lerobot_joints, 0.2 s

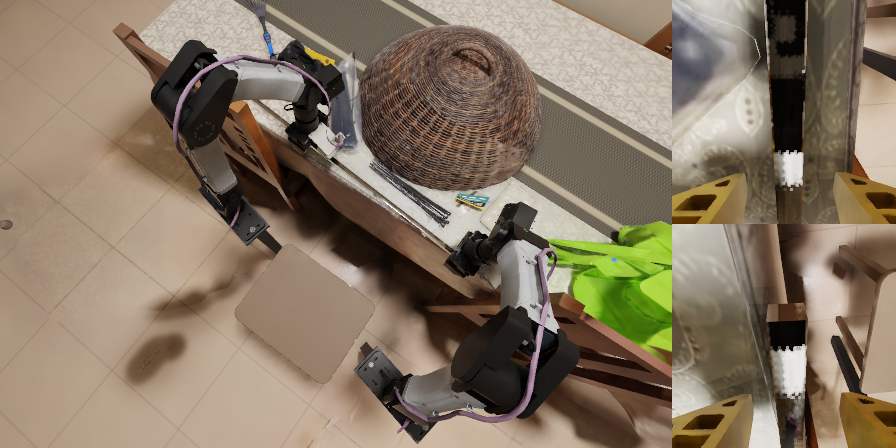R joints 16 115 78 -53 -10 99, 341 -182 17, -5 16 -99, -99 -13 3, 44. L joints 0 99 56 -48 0 82, 278 311 17, -1 0 -100, -99 -14 1, 45. Camera 35 -62 809, 17 18 -97, 74 -68 0
{"right_j1.pos": 16.0, "right_j2.pos": 115.1, "right_j3.pos": 77.6, "right_j4.pos": -52.6, "right_j5.pos": -9.9, "right_j6.pos": 98.8, "right_grip.pos": 47, "left_j1.pos": -0.2, "left_j2.pos": 98.7, "left_j3.pos": 56.3, "left_j4.pos": -48.3, "left_j5.pos": 0.0, "left_j6.pos": 82.1, "left_grip.pos": 47}

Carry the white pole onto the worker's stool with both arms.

{"right_j1.pos": 16.0, "right_j2.pos": 115.5, "right_j3.pos": 77.4, "right_j4.pos": -51.3, "right_j5.pos": -9.8, "right_j6.pos": 98.8, "right_grip.pos": 47, "left_j1.pos": 0.0, "left_j2.pos": 99.2, "left_j3.pos": 55.8, "left_j4.pos": -46.5, "left_j5.pos": 0.1, "left_j6.pos": 81.8, "left_grip.pos": 47}
